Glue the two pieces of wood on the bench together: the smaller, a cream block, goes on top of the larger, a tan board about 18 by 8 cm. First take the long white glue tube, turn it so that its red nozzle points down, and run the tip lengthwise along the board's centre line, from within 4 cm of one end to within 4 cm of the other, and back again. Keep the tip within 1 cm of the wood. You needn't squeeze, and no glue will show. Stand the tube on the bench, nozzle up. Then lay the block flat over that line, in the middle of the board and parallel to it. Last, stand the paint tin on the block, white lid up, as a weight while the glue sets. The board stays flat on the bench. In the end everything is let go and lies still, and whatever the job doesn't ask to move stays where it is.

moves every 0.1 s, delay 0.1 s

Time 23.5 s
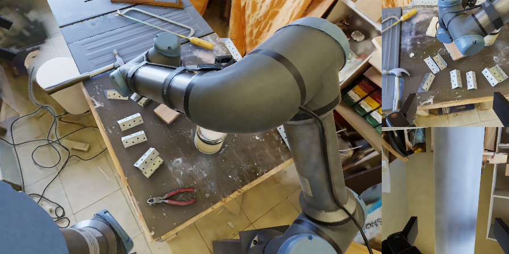C563 R558649377600499507493500600088 L413591342559577525539500408088

R494494499
R491490499
R490489499
R490488500
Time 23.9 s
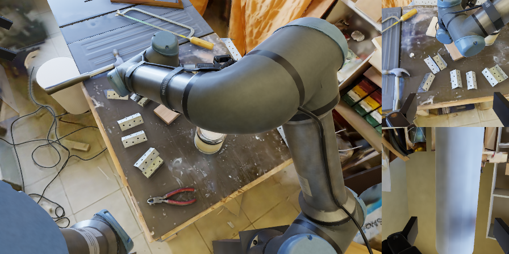C563 R556648377600499507493501600088 L413591342559577525539500408088

R490489500
R490488500
R489488499
R489488499
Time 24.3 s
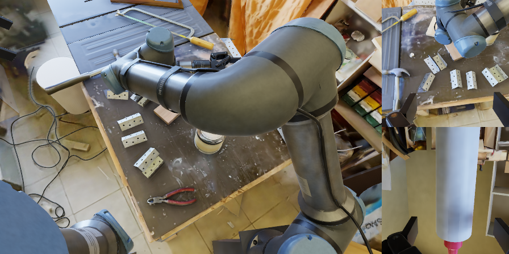C563 R553644377600499507493501600088 L413591342559577525539500408088

R490488499
R490488500
R490488500
R493492500
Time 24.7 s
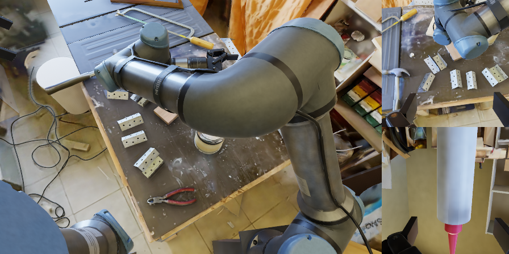C563 R549641376600499507493501600088 L413591342559577525539500408088

R497496499
R500498500
R500498500
R499498500
R499498500
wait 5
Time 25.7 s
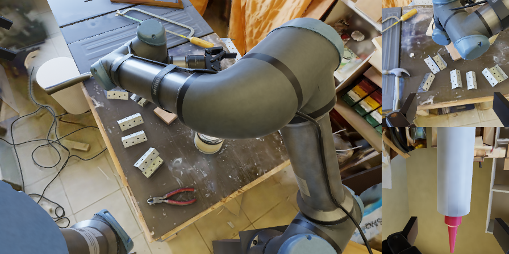C563 R548639376600499507493500600088 L413591342559577525539500408088

R501501499
R502505497500502502500
R504511495500505505500
R506518493499509509500
R507524491498511512500
R506530490498512515500
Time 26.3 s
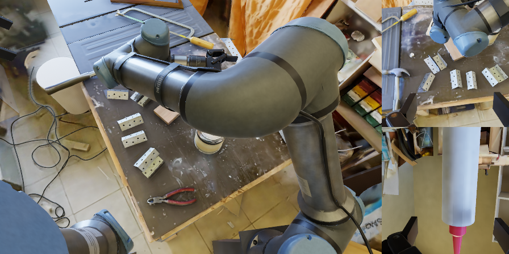C563 R549643374600506500500501600088 L413591342559577525539500408088

R504535490498513518500
R500540493498513522500
R495543496497513525500
R489545501497511528500
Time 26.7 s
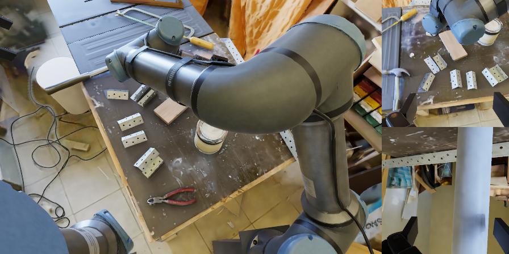C563 R549656371594530484515505599088 L413591342559577525539500408088

R484544506497509531500
R479542512498507533500
R474537519500504534500
R470532525501501534500
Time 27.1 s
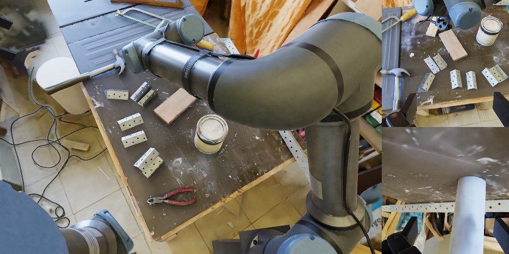C563 R543671374574562473522515596088 L413591342559577525539500408088

R467525531503498534500
R467518534505495533500
R467510537507494532500
R469503537508492530500
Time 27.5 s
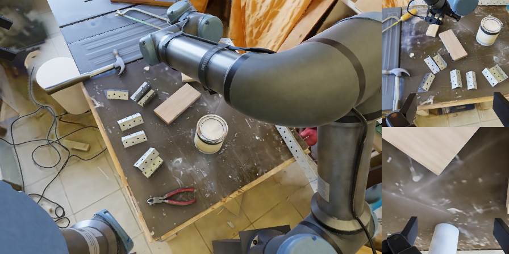C563 R531680385542588479512518598088 L413591342559577525539500408088

R471497537508491526500
R475493534509490522500
R480490530509491519500
R485489525508493516500
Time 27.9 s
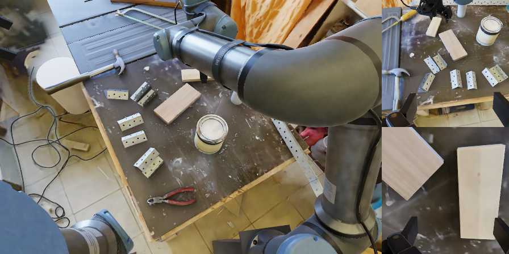C563 R520679398513599492496509600088 L413591342559577525539500408088

R490491518506495511500
R494494511504497506500
R498498505502498503500
hold
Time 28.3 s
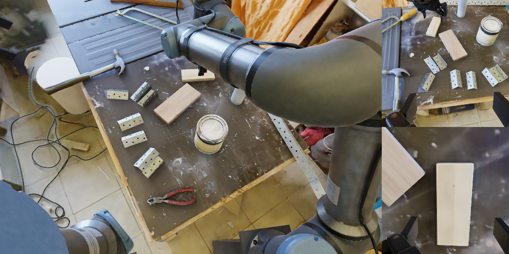C563 R516676404501600500489501599088 L413591342559577525539500408088

hold
hold
hold
R501505500500501500485
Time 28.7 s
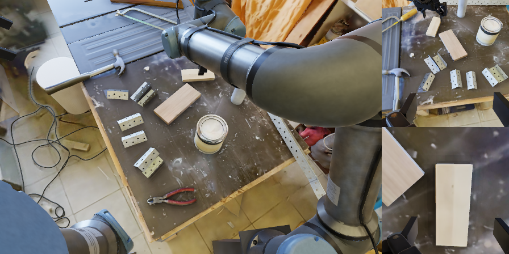C563 R516676404500600500488500599088 L413591342559577525539500408088

R500510500500501500485
R500514499500500499485
R500516499
R500515499
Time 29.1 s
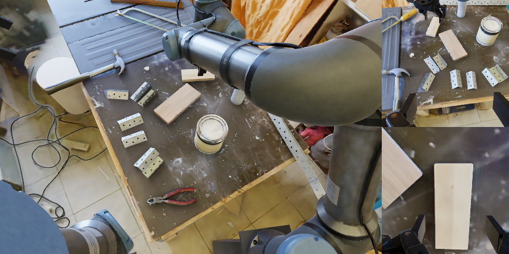C563 R517678405500600500489500599072 L413591342559577525539500408088

R499516499
R499516499
R499516499
R499514499
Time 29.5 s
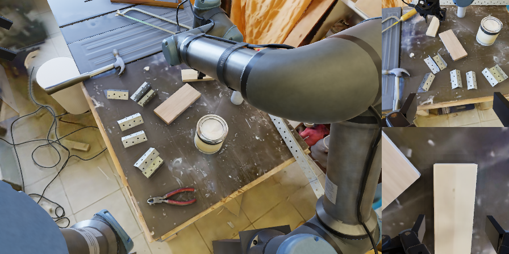C563 R516683404500600500488500599072 L413591342559577525539500408088

R499513499
R499510499
R500508499
R500505499500500500460
